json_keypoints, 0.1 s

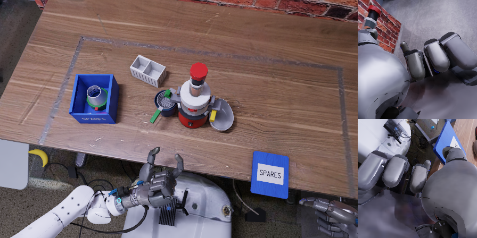R 277 -371 30, 4 98 -18, -14 18 97, 31, tips -51 -144 230, -49 -182 232, -20 -138 138, 3 -141 131, 16 -149 122. L 334 62 139, 59 -2 80, -21 -97 13, 47, tips -74 143 214, -73 199 215, -36 150 119, -14 155 117, 2 161 108. Camera 187 0 810, 36 6 -93, 17 -99 0
{"right": {"points": [271.9, -489.3, 51.5, 280.5, -375.8, 5.8, 273.6, -366.7, 55.1], "thumb": [-51.0, -143.5, 230.4], "index": [-49.2, -182.2, 232.2], "middle": [-20.3, -137.9, 137.8], "ring": [2.9, -141.1, 131.1], "little": [16.3, -148.9, 122.2]}, "left": {"points": [262.6, 63.7, 42.0, 326.9, 29.2, 143.0, 340.8, 94.3, 134.1], "thumb": [-74.3, 143.1, 213.8], "index": [-72.8, 199.2, 214.7], "middle": [-36.4, 150.0, 118.7], "ring": [-14.3, 155.4, 116.9], "little": [2.1, 160.6, 108.4]}}

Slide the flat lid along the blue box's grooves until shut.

{"right": {"points": [271.2, -489.6, 34.2, 284.0, -374.1, -4.6, 279.4, -367.8, 44.5], "thumb": [-51.3, -143.1, 230.6], "index": [-49.3, -182.4, 232.2], "ring": [3.0, -141.0, 131.2]}, "left": {"points": [262.4, 63.8, 41.8, 326.4, 28.2, 142.9, 340.8, 95.1, 133.8], "thumb": [-74.4, 143.2, 213.8], "little": [2.1, 160.6, 108.5]}}
